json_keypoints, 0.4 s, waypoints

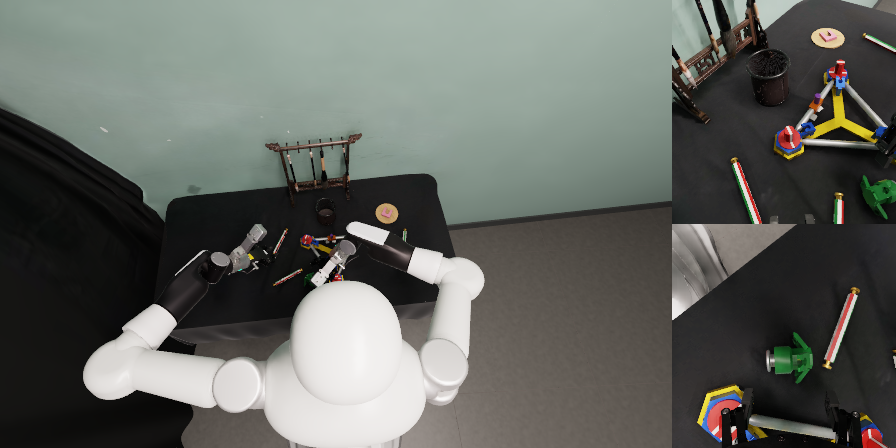R 370 63 91, -13 48 -87, 63 71 30, 69. L 442 240 148, 45 -52 -73, -77 -63 -3, 25. Camera 0 -2 1267, 44 0 -90, -5 -100 -2
{"right": {"points": [386.0, 5.1, 194.7, 342.4, 31.4, 77.3, 398.5, 94.6, 104.2]}, "left": {"points": [388.2, 302.5, 234.9, 424.5, 225.5, 147.3, 459.7, 254.2, 148.4]}}

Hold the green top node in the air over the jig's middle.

{"right": {"points": [384.3, 26.5, 179.5, 341.7, 45.6, 60.2, 391.9, 114.8, 87.0]}, "left": {"points": [388.2, 316.4, 237.1, 431.6, 240.5, 151.9, 463.5, 271.9, 152.0]}}
